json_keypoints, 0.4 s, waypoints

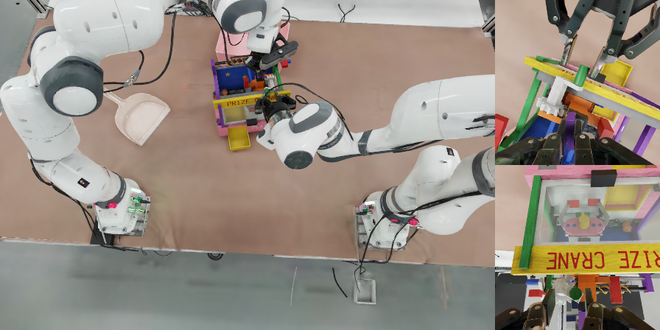R 317 -44 306, 85 18 -49, -21 98 -1, 35. L 388 -9 342, 0 -1 -100, -59 81 0, 8. Camera -207 10 1090, 32 1 -95, 5 -100 1
{"right": {"points": [214.3, -65.9, 365.3, 322.3, -70.8, 306.5, 310.7, -17.5, 306.0]}, "left": {"points": [388.2, -7.9, 462.2, 379.4, 2.4, 342.1, 396.0, -20.3, 342.2]}}

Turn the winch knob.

{"right": {"points": [222.3, -58.4, 359.3, 330.3, -63.3, 300.6, 319.0, -10.4, 300.4]}, "left": {"points": [386.7, -8.9, 461.0, 378.5, -3.3, 340.9, 395.9, -14.0, 341.0]}}
